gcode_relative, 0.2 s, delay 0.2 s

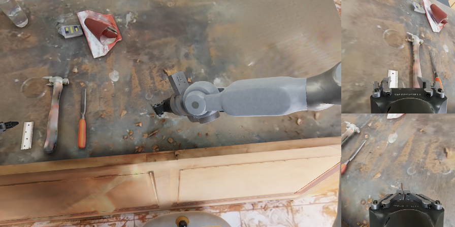R 499 77 51, 32 43 -84, 45 -85 -26, 3. L 460 542 108, 50 -37 -78, -1 -90 43, 63. Camera 106 58 973, 37 -4 -93, -10 -100 0

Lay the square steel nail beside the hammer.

T1 G91 G1 X2.5 Y26.7 Z1.7 A3.8 B1.8 C-4.7 S0.0
T2 G91 G1 X0.0 Y0.0 Z0.0 A0.0 B0.0 C0.0 S64.2
